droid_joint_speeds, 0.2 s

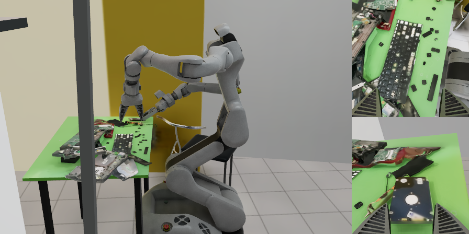R joints -110 -13 29 -124 19 -32 35, 296 -333 27, 82 29 -49, 25 -96 -15, 72. L joints -23 72 88 -124 -45 61 -54, 325 164 201, 9 -36 -93, -97 -26 0, 96. Base. Camera 147 1843 822, -3 -94 -34, -100 3 0

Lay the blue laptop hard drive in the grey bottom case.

[0.00, 0.00, 0.03, -0.05, 0.02, -0.05, 0.01, 0.47, 0.00, -0.02, 0.00, 0.01, 0.00, 0.00, 0.00, 0.20, 0.000, 0.000, 0.00]
